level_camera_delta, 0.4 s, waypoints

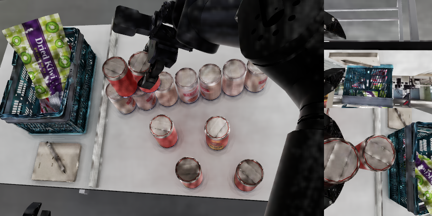R -161 675 391, -53 85 4, 8 0 100, 64. L -494 833 53, 7 31 95, 3 -95 30, 54. Camera 866, -15 91 38, 99 16 0

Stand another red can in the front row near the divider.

R508482500500500500484 L500500500500500500501
